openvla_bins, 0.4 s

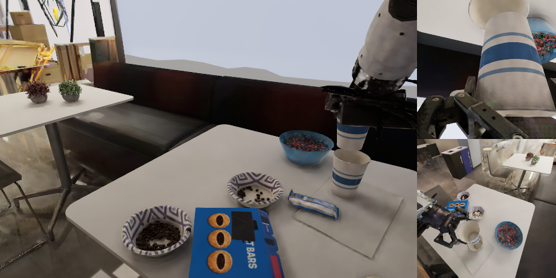R 356 -58 645, 25 36 90, -95 -9 30, 83. Camera 445, -1 -91 -41

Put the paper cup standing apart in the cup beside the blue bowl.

129 130 129 128 129 127 240
